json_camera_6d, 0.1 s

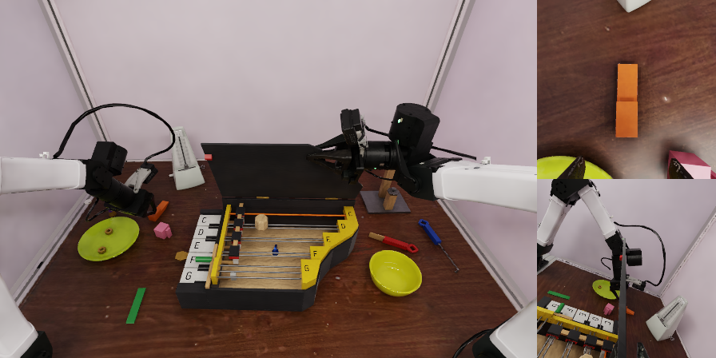R 87 -49 567, -100 -2 3, 3 -89 45, 12. L -354 83 808, 15 39 91, 96 17 -23, 61. Camera 630, -1 -78 -62
{"right": {"position": [0.087, -0.049, 0.567], "rotation": [-0.014, -0.448, -0.894, 0.028, -0.894, 0.448], "gripper": 0.012}, "left": {"position": [-0.354, 0.083, 0.808], "rotation": [0.242, -0.906, 0.347, 0.958, 0.167, -0.233], "gripper": 0.061}}

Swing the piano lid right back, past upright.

{"right": {"position": [0.093, -0.086, 0.590], "rotation": [0.055, -0.651, -0.757, 0.030, -0.757, 0.653], "gripper": 0.011}, "left": {"position": [-0.354, 0.083, 0.808], "rotation": [0.242, -0.906, 0.348, 0.958, 0.167, -0.233], "gripper": 0.060}}
